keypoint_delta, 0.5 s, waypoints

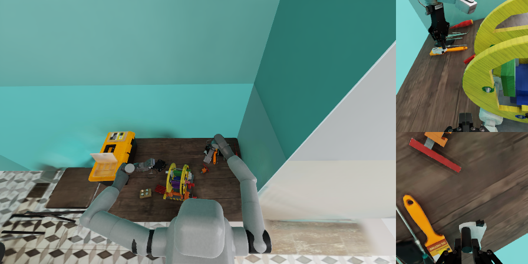R 77 1093 688, -19 94 27, -88 -29 38, 15. L -241 1013 524, 87 40 28, 16 31 -94, 0. Camera 1192, -1 77 64, 100 1 0

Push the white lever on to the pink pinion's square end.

R535486512370451493410446490 L500500500500500500500500500
